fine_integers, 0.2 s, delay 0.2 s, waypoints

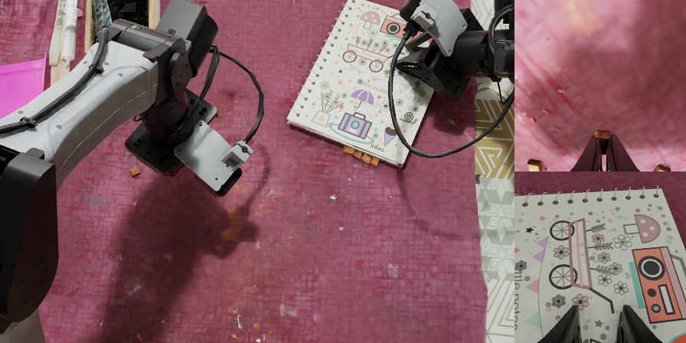R 487 -145 25, 38 64 -67, 87 -49 3, 29. L 340 155 29, -1 1 -100, -82 58 1, 7. Camera 1 -2 840, 36 7 -93, 2 -100 -6
48661,-14502,2493,-22013,-13118,-10030,2866,34012,15462,2850,14413,-27824,-194,686

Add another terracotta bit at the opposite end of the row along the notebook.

46977,-14363,14,-22285,-13314,-9048,2902,33775,10988,3931,14637,-27869,138,0
